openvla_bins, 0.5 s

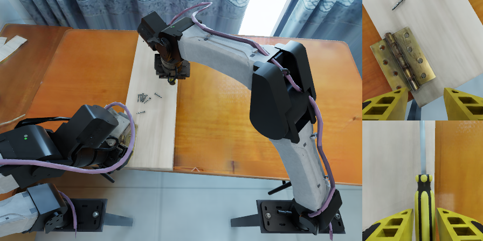R -28 -154 677, -3 4 100, 100 2 3, 25. L -165 75 552, 24 8 97, 86 45 -25, 40. Camera 620, 0 -46 -89

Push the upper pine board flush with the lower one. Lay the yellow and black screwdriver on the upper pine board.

111 125 143 128 128 129 52 104 113 141 73 152 85 122
